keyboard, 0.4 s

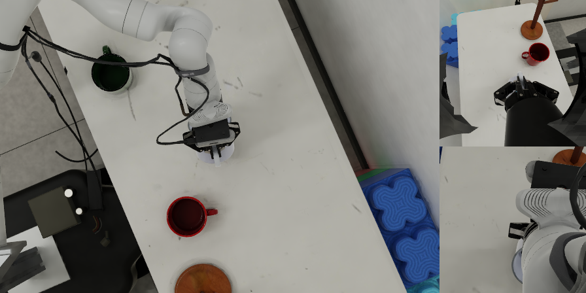R -13 1341 44, 11 84 -53, -98 1 -20, 14. Camera 1493, 0 100 4, 100 0 0

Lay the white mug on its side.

> d14 r6 s9 k15 e6 l2 x14
